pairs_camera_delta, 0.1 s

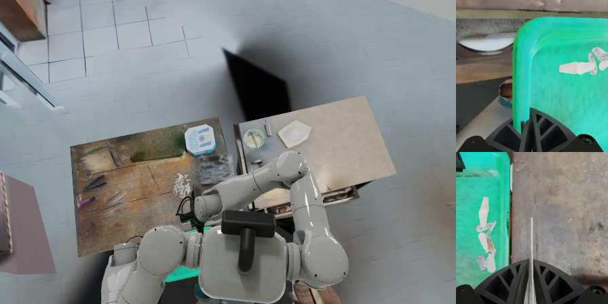R -143 293 1254, -35 42 84, -23 -91 35, 4. L -260 440 1261, 36 27 89, 91 -30 -28, 2. Camera 1327, 1 -36 -93

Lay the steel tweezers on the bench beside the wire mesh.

R: position x=+7 y=-11 z=+9 rotation rx=+0.3 ry=+0.3 rz=-0.1 grip=-4 | L: position x=-8 y=+0 z=-13 rotation rx=-0.2 ry=-0.2 rz=-0.1 grip=-2
